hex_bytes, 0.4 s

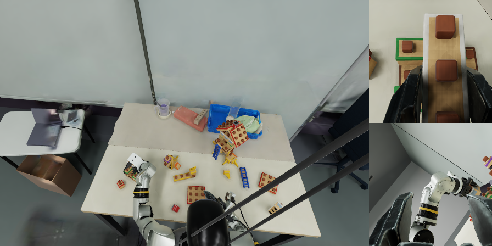R 125 844 308, -72 -43 54, -1 79 61, 49. L -237 914 484, -58 66 48, 56 -11 82, 32. Camera 1016, 2 75 66, 100 -3 0

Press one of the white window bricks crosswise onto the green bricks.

80080080080080080066183677E87992579687AFFF
